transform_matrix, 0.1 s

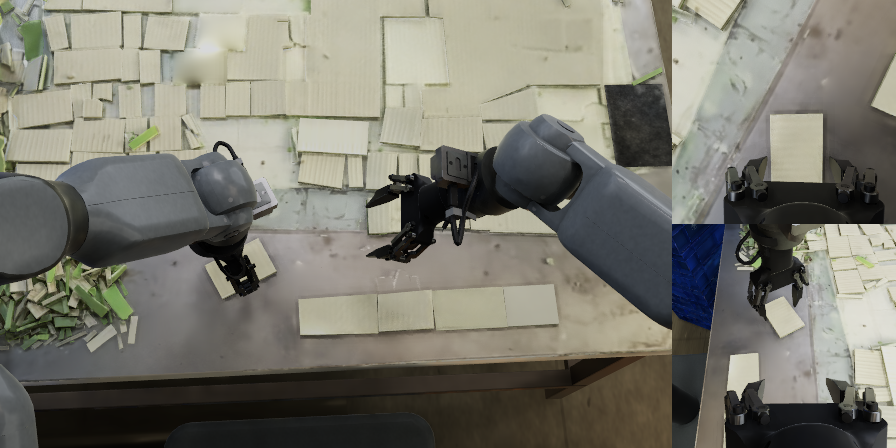R 459 -131 142, 3 57 -82, 100 -5 0, 71. L 448 65 18, 0 0 -100, -90 -43 0, 72. Camera 99 -66 1251, 32 -1 -95, -5 -100 0
right matrix: 0.042 0.999 0.025 0.459 0.820 -0.049 0.571 -0.131 0.571 -0.003 -0.821 0.142; gripper: 0.071
left matrix: 0.432 -0.902 -0.002 0.448 -0.902 -0.432 -0.003 0.065 0.002 0.003 -1.000 0.018; gripper: 0.072

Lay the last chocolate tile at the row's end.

right matrix: 0.041 0.999 0.025 0.459 0.821 -0.048 0.569 -0.131 0.569 -0.003 -0.822 0.142; gripper: 0.072
left matrix: 0.433 -0.902 0.000 0.450 -0.902 -0.433 -0.003 0.066 0.003 0.001 -1.000 0.013
